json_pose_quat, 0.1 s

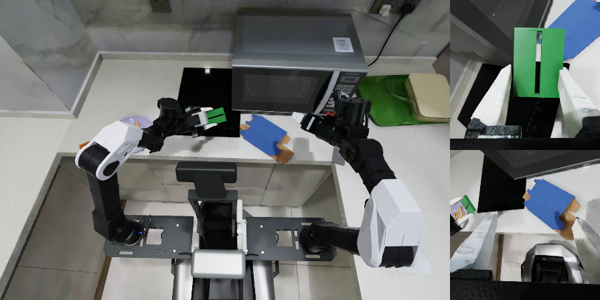R 302 -258 292, 75 33 -56, 0 -86 -51, 85. L 380 50 191, 53 -77 -36, -78 -27 -57, 50. Camera -147 -36 888, 49 3 -87, 4 -100 -2
{"right": {"position": [0.302, -0.258, 0.292], "rotation": [0.239, -0.878, 0.108, -0.401], "gripper": 0.085}, "left": {"position": [0.380, 0.050, 0.191], "rotation": [0.092, 0.566, -0.597, 0.560], "gripper": 0.050}}

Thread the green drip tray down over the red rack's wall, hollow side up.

{"right": {"position": [0.305, -0.240, 0.293], "rotation": [0.300, -0.881, 0.126, -0.344], "gripper": 0.080}, "left": {"position": [0.371, 0.041, 0.219], "rotation": [0.086, 0.491, -0.629, 0.597], "gripper": 0.039}}
